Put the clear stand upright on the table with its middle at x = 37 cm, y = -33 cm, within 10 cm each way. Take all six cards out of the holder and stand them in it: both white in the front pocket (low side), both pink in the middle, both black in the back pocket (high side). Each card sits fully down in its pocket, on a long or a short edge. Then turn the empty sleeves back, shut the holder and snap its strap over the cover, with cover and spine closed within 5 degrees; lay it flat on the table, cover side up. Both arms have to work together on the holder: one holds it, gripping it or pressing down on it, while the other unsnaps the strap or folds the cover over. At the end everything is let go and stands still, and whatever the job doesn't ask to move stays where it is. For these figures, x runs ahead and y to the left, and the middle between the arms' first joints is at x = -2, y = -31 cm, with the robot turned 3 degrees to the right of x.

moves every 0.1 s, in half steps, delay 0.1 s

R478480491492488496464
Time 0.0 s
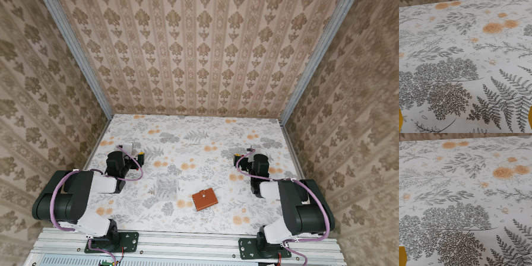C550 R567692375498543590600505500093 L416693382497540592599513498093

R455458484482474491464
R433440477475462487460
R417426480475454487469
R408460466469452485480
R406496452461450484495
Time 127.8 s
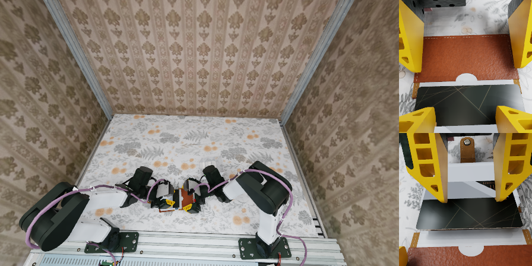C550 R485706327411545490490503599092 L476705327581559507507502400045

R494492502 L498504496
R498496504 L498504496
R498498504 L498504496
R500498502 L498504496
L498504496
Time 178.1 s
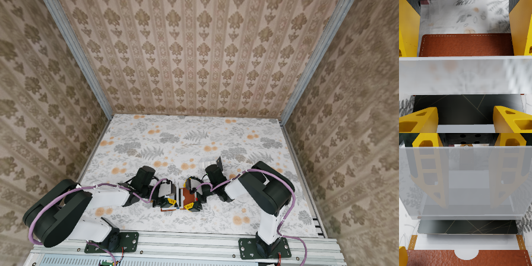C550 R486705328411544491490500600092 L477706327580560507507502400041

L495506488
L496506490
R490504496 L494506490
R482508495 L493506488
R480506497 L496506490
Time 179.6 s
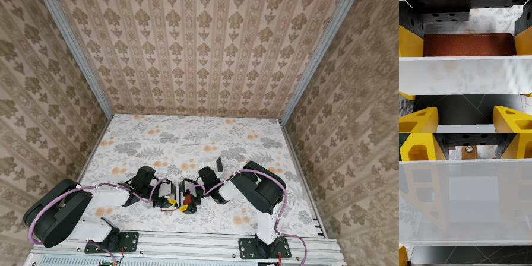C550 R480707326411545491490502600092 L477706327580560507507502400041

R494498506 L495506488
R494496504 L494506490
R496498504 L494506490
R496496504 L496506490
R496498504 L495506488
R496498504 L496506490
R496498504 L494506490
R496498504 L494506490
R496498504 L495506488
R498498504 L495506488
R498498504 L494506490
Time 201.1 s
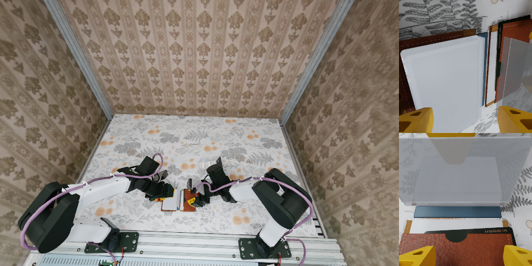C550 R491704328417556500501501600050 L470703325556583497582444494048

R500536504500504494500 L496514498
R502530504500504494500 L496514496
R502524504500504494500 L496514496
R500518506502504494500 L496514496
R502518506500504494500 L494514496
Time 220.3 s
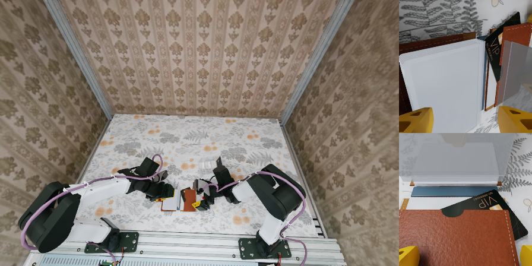C550 R496708329414550499499502600075 L470704326558582499582442495048

R486454499501494516500 L494504496
R486454499501494516500 L494504496
R486454499501494516500 L494504496
R486454499501494516500 L494504496
R486454499501494516500 L494504496
R500500500500500500500 L494504496
R500500500 L494504496
L494504496
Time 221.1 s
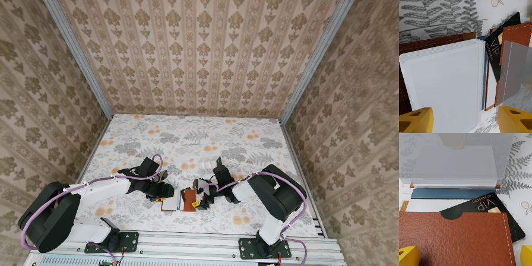C550 R496707329414550499499500600075 L470704326558582499582442495048

L494506496
L494504496
L494504496
R498498498 L494504496
L494504496
L494504496
L494506496
R498498498 L494506496
L494504496
R498498496 L494504496
R498498496 L494504494
L494504496
L494506496
L494506496
L494506496
L494506496
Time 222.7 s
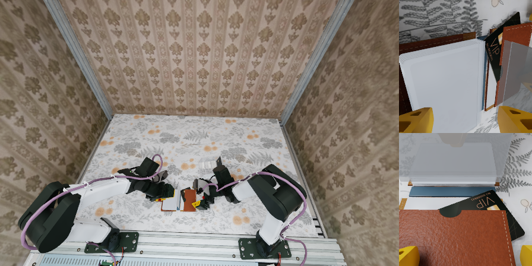C550 R496707329414551499500500600075 L470704326558582499582442495048

L494506496
L494504496
L494504496
L494506496
L494506496
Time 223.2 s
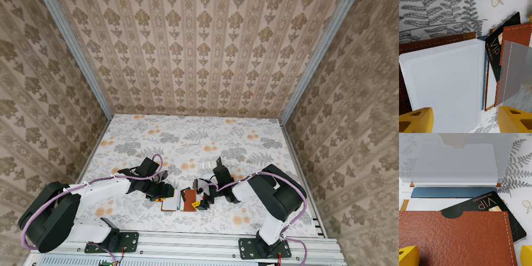C550 R496707329414550499499501600075 L470704326558582499582442495048

L494504496
L494506496
R500496500 L494506496
R500490500 L494504494
R500486500 L494504496
R500480500 L494506496
R496480500504492492500 L494506496
R492480502507486484500 L494504496
R490486500509480478507 L494506496
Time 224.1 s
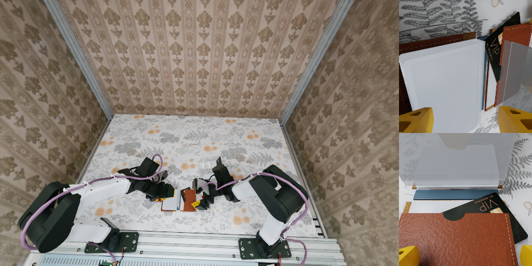C550 R495706329415552497498503600075 L470704326558582499582442495048

R496496494509478472507 L494504496
R504508490506478466508 L494506496
R506512490506478464500 L494506496
R508516490506478462506 L494504496
R511524487504478460500 L494506496
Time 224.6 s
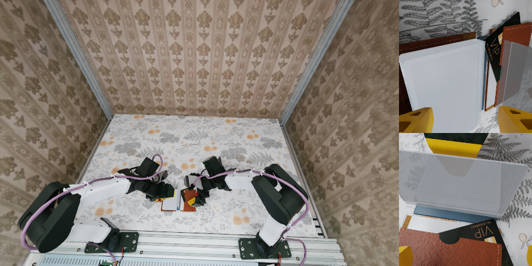C550 R489700331423563488482498598086 L470704326558582499582442495048

R513534485502478458506 L494504496
R517538485502478456500 L494504496
R519542485500484462500 L494504496
R521542485501488470500 L494506496
R525540487499494478500 L494504496
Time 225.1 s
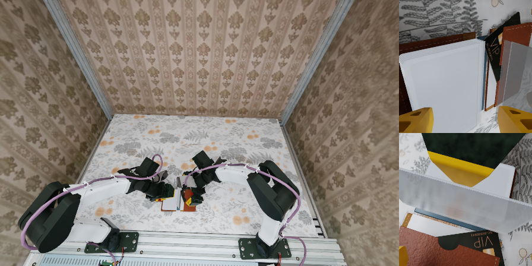C550 R487701330435574482471499596092 L470704326558582499582442495048

R524532491499496482500 L494504496
R520524495501496486500 L494504496
R516522497501496488500 L494506496
R514520499502498490500 L494506496
R514520499502498490500 L494506496
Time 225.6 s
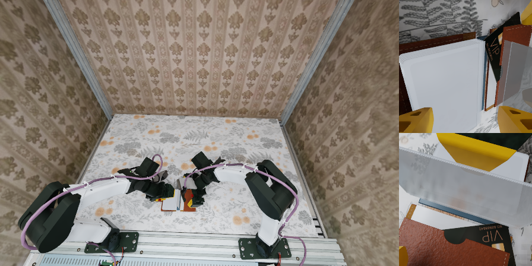C550 R488703329439577480470500595092 L470704326558582499582442495048

R514518497502498492500 L494506496
R514518497502498492500 L494504496
R514518497502498492500 L494504496
R514518497500498490500 L494504496
R514520495500498490500 L494504496
R512518497500498492500 L494504496
R510516498500498494500 L494504496
R510514498500498494500 L494506496
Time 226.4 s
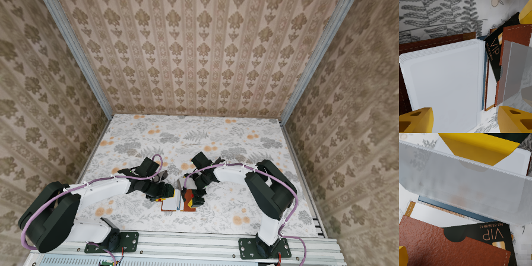C550 R488704329440578480469500595092 L470704326558582499582442495048

R510514498500498494500 L494504496
R510514498500498494500 L494506496
R510514498500498494500 L494506496
R510514498500500494500 L494504496
R510514498500500494500 L494504496
R510512498500500494500 L494504496
R510512498 L494506496
R508512498 L494506496
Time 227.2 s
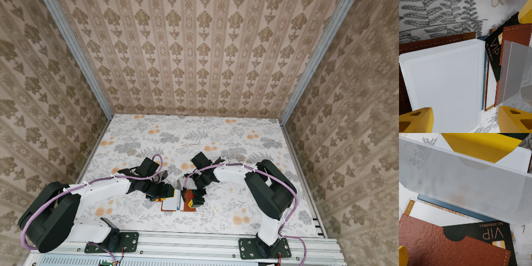C550 R488704329441578481469500595092 L470704326558582499582442495048

R508512498 L494504496
R508510498 L494504496
R508510498 L494506494
R508510498 L494504496
R508510498 L494506496
R508510498 L494506496
R506510498 L494506496
R506508498 L494504496
R504504498 L494504496
R504502498 L494506496
R504502498 L494504496
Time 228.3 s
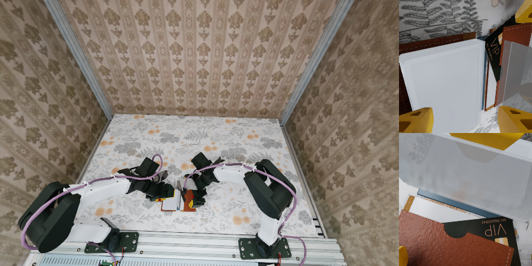C550 R489705329442579480469501595092 L470704326558582499582442495048

L494504496
L494506496
L494506496
R504506500 L494504496
R504510500 L494504496
R506516500 L494504496
R508520500 L494504496
R510522498 L494506494
R508522500 L494506496
R506516502 L494506496
R502512506 L494504496
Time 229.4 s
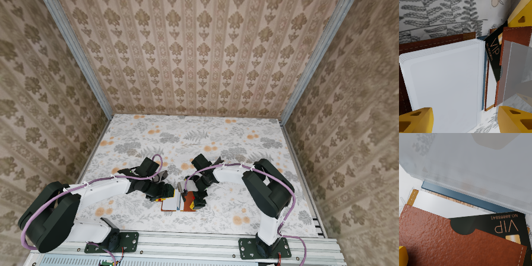C550 R490708328444580479468503595092 L470704326558582499582442495048

R502510504 L494504496
R502508504 L494506496
R502508504 L494504496
R502508504 L494506494
R502510504 L494504496
R502508504 L494504496
R502508504 L494506494
R502508504 L494506496
R502508504 L494504496
R502508504 L494506496
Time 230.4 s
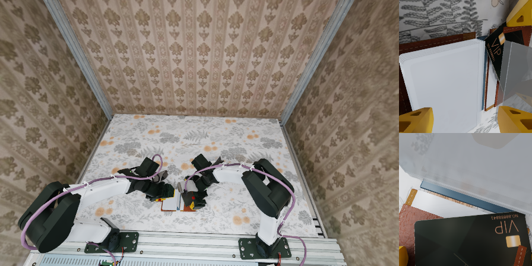C550 R490708328443580479468502595092 L470704326558582499582442495048

R502508502 L494506494
R504506502 L494506496
R504506502 L494506496
R504506502 L494504496
R504506502 L494504496
R504506502 L494504496
R504506502 L494506496
R504504502 L494506496
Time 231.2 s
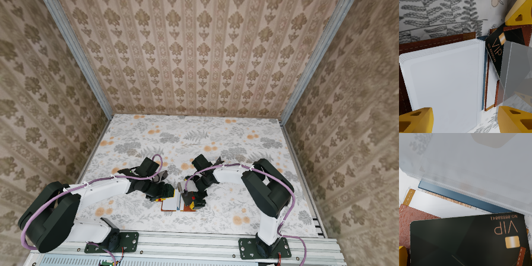C550 R490708328442579479468501595092 L470704326558582499582442495048

R504506500 L494506496
R504504502 L494504496
R504504500 L494504496
R504504500 L494504496
R504504502500500498495 L494506496
R504504502500500498495 L494506496
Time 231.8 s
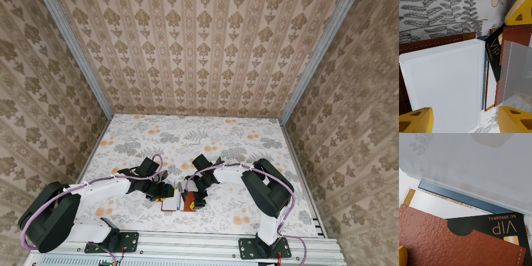C550 R490708328442579479468502595091 L470704326558582499582442495048

R502504502500500496495 L494506494
R502504504502500496495 L494504496
R502504506504500498495 L494504496
R502504506504502496495 L494504496
R502504504504502496495 L494504496
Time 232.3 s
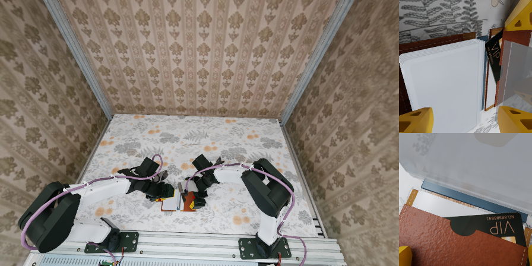C550 R490708328442578478468503595085 L470704326558582499582442495048

R502504504504502496495 L494506496
R502504504504500496508 L494506494
R502504504 L494506494
R502504504 L494504496
R502504504 L494504496
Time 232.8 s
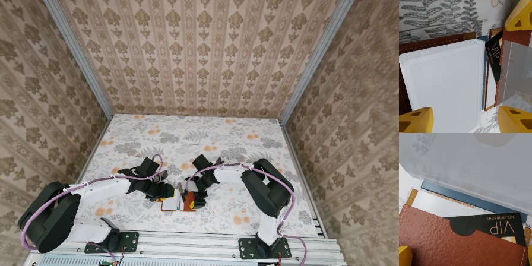C550 R490708328442578478468503595085 L470704326558582499581442495048

R502504504 L494506496
R502504506 L494506496
R502504504 L494504496
R502502504 L494506494
R502502504 L494506496
R500502504 L494506496
R502502504 L494504496
R502502504 L494504496
R500502504 L494506496
R500502504 L494506496
R504502502502508498500 L494504496
R508502502502516498500 L494506496
R512502501502524498500 L494506496
R514500501502528496500 L494504496
R518500501502530494500 L494506496
R520500499500530494500 L494506496
R524500497500530492500 L494506496
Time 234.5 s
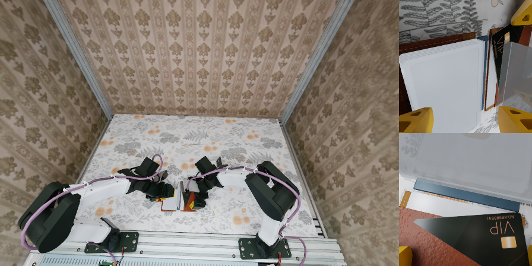C550 R491708328437577487481501598085 L470704326558582499581442495048

R526500499500532492500 L494504496
R528500497500530492500 L494506496
R530500495500530492500 L494506496
R526500493500522492500 L494506496
R526500491498522492500 L494506494
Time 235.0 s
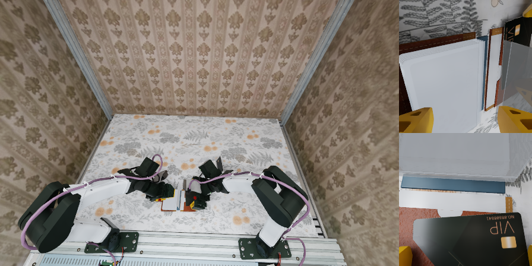C550 R494708329436577498497501600085 L470704326558582499581442495048

R528500491498524492500 L494506496
R526500489498520492500 L494504496
R522500489498514492500 L494504496
R514500489498508492500 L494504496
R513500487498504494500 L494504494
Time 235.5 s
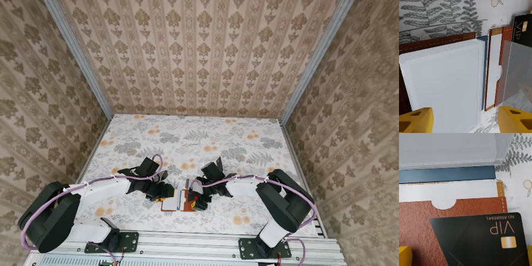C550 R497708330437577503506501600085 L470704326558582499581442495048

R513502485498504492500 L494504496
R513502485498504492500 L494504496
R513500485498504492500 L494504496
R513500485498502492500 L494504494
R513500485498502492500 L494504496
R513500487498502494500 L494504496
R511500487500502494500 L494504496
R511500487500502494500 L494504494
R513500485498502492500 L494504496
R513500485498502492500 L494506494
R513500485498502494500 L494504496
R513500487500502494500 L494506496
R513500487498502494500 L494504496
R513500485498502492500 L494504496
R513500485498502492500 L494504494
R513500485498502494500 L494506494
R511500487498502494500 L494504496
R511500487498502494500 L494506494
R513500485498502492500 L494504496
R513500485498502492500 L494504496
R513500487498502494500 L494504496
R511500487498502494500 L494504496
R511500487498502494500 L494506496
R513500485498502494500 L494504496
R513500485498502492500 L494504496
R513502485498502492500 L494504494
R513500485498502492500 L494504494
R513500487498502494500 L494506494
R511500487498502494500 L494506494
R511500487500502494500 L494506494
R513500485498502494500 L494506496
R515500485498502492500 L494504496
R515500485498502492500 L494504496
R515500485498502492500 L494504496
R513500485498502494500 L494506494
R513498487500502494500 L494504496
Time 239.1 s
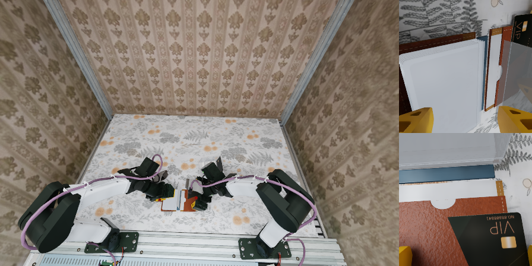C550 R497708330437578503507501600085 L470704326558582499581442495048

R511500487498502494500 L494506494
R509500488 L494504496
R509500488 L494504496
R509500488 L494504494
R509500488 L494506494
R509500488 L494506494
